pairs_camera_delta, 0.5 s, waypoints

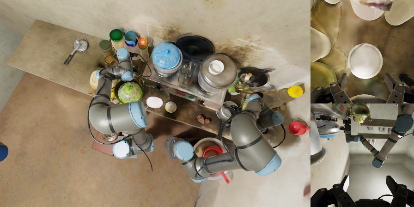R 424 68 912, -92 -29 -26, -25 95 -16, 87. L -199 -249 1200, 0 16 99, 100 1 -1, 88. Camera 1192, 0 -23 -97

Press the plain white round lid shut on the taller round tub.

R: position x=+0 y=+0 z=+0 rotation rx=+0.0 ry=+0.0 rz=-0.1 grip=+1 | L: position x=+0 y=-27 z=-20 rotation rx=+16.0 ry=+0.1 rz=+0.0 grip=-59
